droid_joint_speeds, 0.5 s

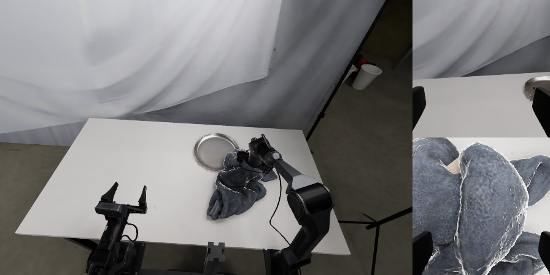R joints 26 104 -77 -13 60 54, 373 -214 125, 22 -12 -97, -47 -88 1, 100. L joints -7 0 0 -2 6 6, 186 287 233, 100 -6 1, -6 -100 -6, 100. Camera -116 18 894, 65 0 -76, 3 -100 3

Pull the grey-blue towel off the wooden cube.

[0.00, 0.02, 0.04, -0.01, -0.06, 0.01, 0.00, 0.00, 0.00, 0.00, 0.00, 0.00, 0.00, 0.00]
